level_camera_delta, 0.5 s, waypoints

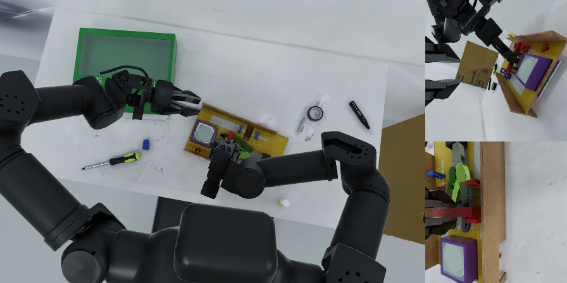R 45 1121 147, 14 91 38, -93 -1 36, 14. L -54 989 239, 93 33 -16, 5 31 95, 28. Camera 1191, 0 99 14, 100 0 0

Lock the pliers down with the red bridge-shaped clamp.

R500499500500500500515 L452519476504498517537
